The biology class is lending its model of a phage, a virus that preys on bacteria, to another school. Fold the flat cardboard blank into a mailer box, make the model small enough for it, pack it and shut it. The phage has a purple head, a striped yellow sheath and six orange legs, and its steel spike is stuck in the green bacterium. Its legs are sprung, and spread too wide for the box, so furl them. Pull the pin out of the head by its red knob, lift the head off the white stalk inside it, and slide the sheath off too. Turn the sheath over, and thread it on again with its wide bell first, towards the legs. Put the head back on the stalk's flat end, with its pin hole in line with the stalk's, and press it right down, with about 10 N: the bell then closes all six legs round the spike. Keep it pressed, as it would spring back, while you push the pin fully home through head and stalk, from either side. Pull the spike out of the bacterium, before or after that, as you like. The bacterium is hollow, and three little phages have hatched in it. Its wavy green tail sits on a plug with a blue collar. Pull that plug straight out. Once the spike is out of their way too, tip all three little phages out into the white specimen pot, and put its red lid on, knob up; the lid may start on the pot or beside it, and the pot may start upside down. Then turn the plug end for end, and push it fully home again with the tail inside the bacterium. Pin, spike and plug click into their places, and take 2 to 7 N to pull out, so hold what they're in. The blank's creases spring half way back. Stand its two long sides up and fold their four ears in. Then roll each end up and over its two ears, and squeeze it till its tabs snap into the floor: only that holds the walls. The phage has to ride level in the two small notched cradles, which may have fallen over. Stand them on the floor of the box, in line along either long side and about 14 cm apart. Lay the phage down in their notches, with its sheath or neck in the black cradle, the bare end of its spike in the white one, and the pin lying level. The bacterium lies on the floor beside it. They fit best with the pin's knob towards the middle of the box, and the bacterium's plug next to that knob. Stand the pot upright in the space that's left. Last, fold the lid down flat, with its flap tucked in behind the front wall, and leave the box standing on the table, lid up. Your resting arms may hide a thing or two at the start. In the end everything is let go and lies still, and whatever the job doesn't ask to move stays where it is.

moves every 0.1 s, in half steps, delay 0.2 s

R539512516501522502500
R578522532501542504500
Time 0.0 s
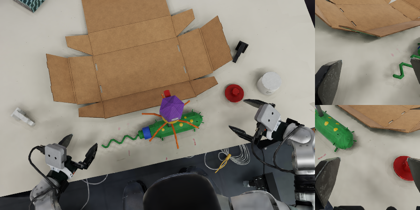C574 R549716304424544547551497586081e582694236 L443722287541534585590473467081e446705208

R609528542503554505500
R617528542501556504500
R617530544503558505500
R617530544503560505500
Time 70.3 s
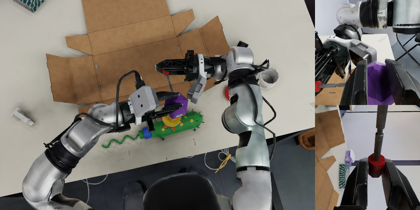C574 R492683325400501497499400502014e540669291 L508673302593521530530504405021e436671253

R493496496 L496534499488498507500
R495498497 L496534499488498507500
R497500497 L496534499488498507500
L496534499488498507500
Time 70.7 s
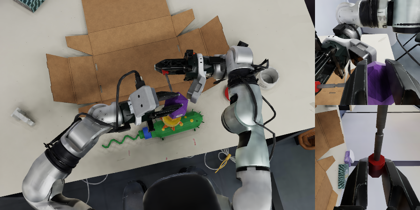C574 R492683325400501497499400501014e540668291 L508673302593521530530504405021e436671253

L496534499488498507500
L496534499488498507500
R500500494 L496534499488500507500
R499500496500498500490 L496534499488498507500
L496534499489498510500
L497534497489500510500
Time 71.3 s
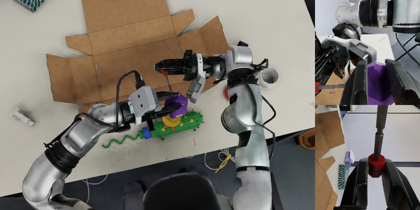C574 R491683324400501496499400501014e539668291 L508673302593521530530504405021e436671253

L496534499488498507500
L496534499488498507500
L496534499488498507500
L496534499488498507500
L496534499488498507500
L496534499488498507500
R503500495 L496534499488498507500
R505502495498498501490 L496534499488498507500
R502500492 L496534499488498507500
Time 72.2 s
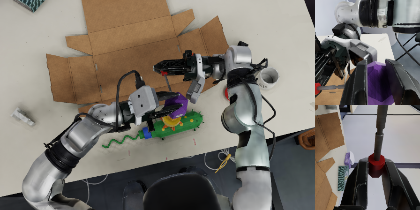C574 R491683324400502495498400501014e540668291 L508673302593521530530504405021e436671253

R500498492500504502490e555536493 L496534499488498507500
R501496488500506500490e583564484 L496534499488498507500
R504498484500508500490e600580474 L496534499488498507500
R508494484504510501490e602580470 L496534499488498507500
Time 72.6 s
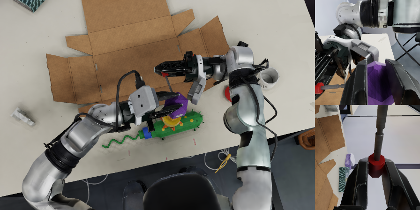C574 R491684323400501493499400502014e542670290 L508673302593521530530504405021e436671253

R505482481506508501490e597570467 L496534499488498507500
R502466476506508510490e587554466 L496534499488498507500
R493468478500504508490e562528476 L496534499488498507500
R483472471491496510490 L496534499488498507500
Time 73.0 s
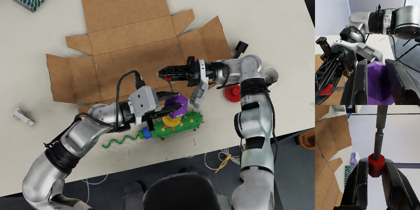C574 R494687322400505497495400500014e551678288 L508673302593521530530504405021e436671253

R500500500500500500490 L495534503490498508500
R500500500500500500490 L495534505490496508500
L492534506490496508500
R496494499 L493534504490496508500
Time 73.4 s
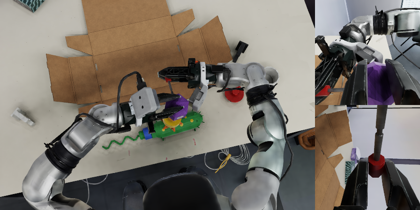C574 R494687321400507501493400501013e557681286 L508674300594521528528504404021e436671253

R498492500 L493532502490496508500
R500492500 L493534502490496508500
R500492500 L493534502490496508500
R500492500 L493532504490496508500
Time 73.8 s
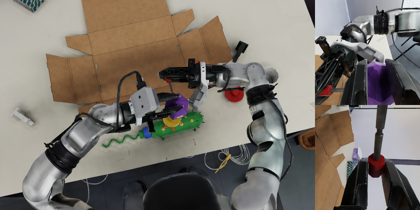C574 R494688321400509501491400502013e557681286 L508674301594521528528504404021e436671253

R500492500 L493534504490496508500
R497490505 L493534504490496508500
R493488511500500506490 L493534502490496508500
R492486515500498506490 L493534502489496510500
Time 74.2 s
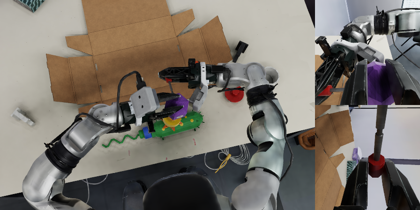C574 R494687321400508501492400502013e557680286 L508674301594521528528504404021e436671253

R493490513501498504490 L495534503489496510500
R496498509500500500490 L493534502489496510500
R497498503500500502490 L493534502490496508500
R494492500 L496532501490498508500
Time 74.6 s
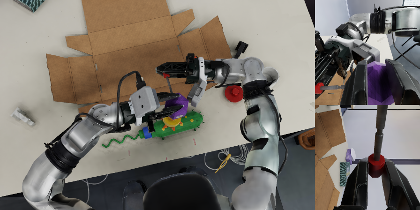C574 R492684323400502500498400501013e553678288 L508674301593521529529504404021e436671253

R494490500500500502490 L494532500490498508500
R494492500 L494534500490498508500
R496496499 L496534501490498508500
L496534501490498508500
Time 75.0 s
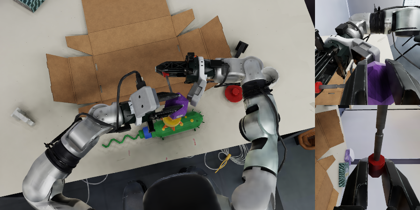C574 R492682323400500499500400502013e553678288 L508674301593521529529504404021e436671253

R500504502 L496534501488498507500
R499502504 L496534501488498507500
R501504504 L496534501488498507500
L496534501490498508500
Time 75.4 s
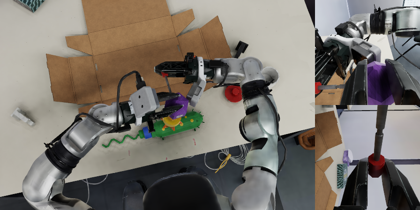C574 R492681323400499499501400502014e553678288 L508674301593521529529504404021e436671253

L496534501490498508500
L496534499490498508500
L496534501489498510500
L496534501488498507500
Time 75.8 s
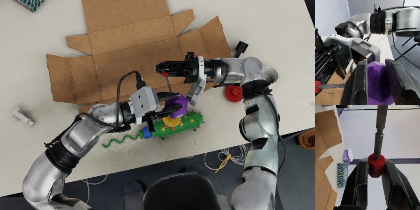C574 R492681323400499500501400502014e553678288 L508674301593521529529504404021e436671253

L494534500488498507500
L496532501490498508500
L496532499490498508500
R500502500 L496534501488498507500
R500504500502498499490 L496534501488498507500
R502508500 L496534501490498508500
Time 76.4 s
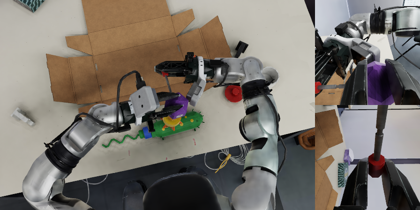C574 R492682323400500500500400502014e552678288 L508674301593521529529504404021e436671253

R502508500 L496534499490498508500
R502508499 L496534501490498508500
L496532501490498508500
L494534500488496507500
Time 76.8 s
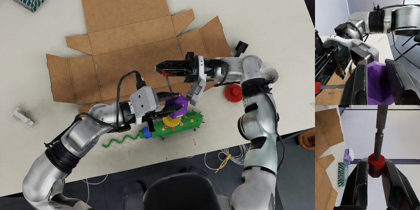C574 R492683324400501500499400501014e551677288 L508674301593521529529504404021e436671253

L496534499488498507500
L496532499488498507500
L494532500488496507500
L496534501488498507500
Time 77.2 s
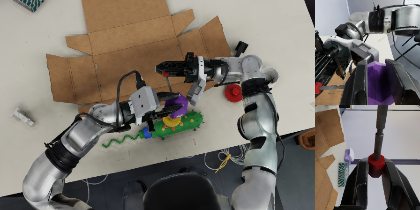C574 R492683324400501499499400501014e551677288 L508674301593521529529504404021e436671253

L494534500490498508500
L494532500490498508500
R500496500500500500490 L496534499490498508500
L496534501490498508500
R502496500498502500490 L496532501490498508500
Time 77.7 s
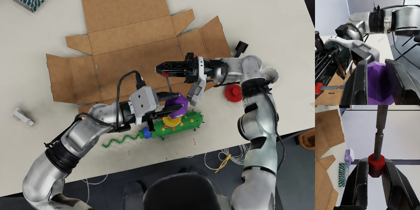C574 R492683323400501499499400501014e552677288 L508674301593521529529504404021e436671253

L494532500489498510500
R502496499 L496534499489498510500
R502496499 L496534499490498508500
R503498497 L496532501490498508500
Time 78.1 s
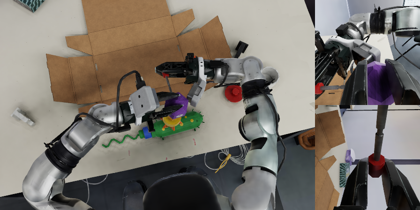C574 R492683323400501499499400502014e552678288 L508674301593521529529504404021e436671253

R503498497 L494532500490498508500
R503498495 L494534500490498508500
R503496495 L496532499490498508500
R502496492 L496532501490498508500
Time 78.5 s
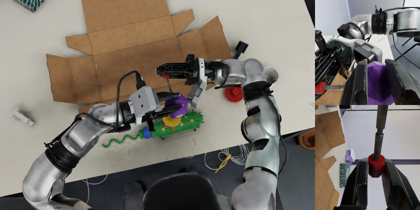C574 R492683322400501499499400502014e554679287 L508674301593521529529504404021e436671253

R502498490e518494494 L496534501488498507500
R501498488e518492494 L494532500488498507500
R502502486500498498490 L496532499490498508500
R499502487 L496532501490498508500
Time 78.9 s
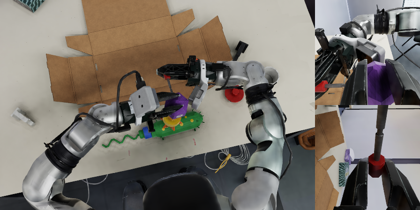C574 R493682321400501500499400501014e557680286 L508674301593521529529504404021e436671253

R499502489 L496534501490496508500
R500500500500500500490 L495532503490496508500
L495532503490496508500
L493532504490496508500
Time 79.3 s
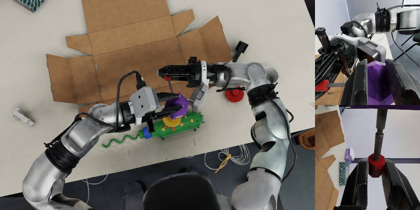C574 R494682321400501501499400501014e559679286 L508674301594521528528504404021e436671253

L495532503490496508500
R499500498500496500490 L495532503490496508500
R497500497500492500490 L495532503490496508500
R495502497500490498490 L495532503490496508500
R495502497500492498490 L495532503490496508500
R497504497500492498490 L496532501490496508500
R497504497500490500490 L496532501490498508500
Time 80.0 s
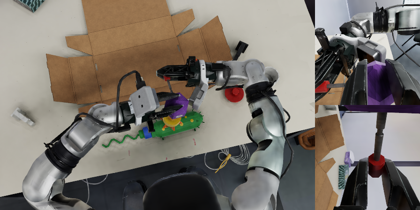C574 R493682320400501497499400501014e556678287 L508674301593521529529504404021e436671253

R499504496500494498490 L496532501488498507500
R503504495 L496532501488498507500
R502504490 L496532499490498508500
R502502490 L496532499490498508500
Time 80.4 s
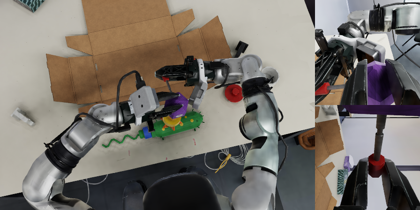C574 R492682319400500492500400501014e552676288 L508674301593521529529504404021e436671253

R504502491 L496532499490498508500
R504502491e525494492 L496532501488498507500
R505502489498502500490e532494489 L496532501488498507500
R505504487498504500490 L496532501488498507500
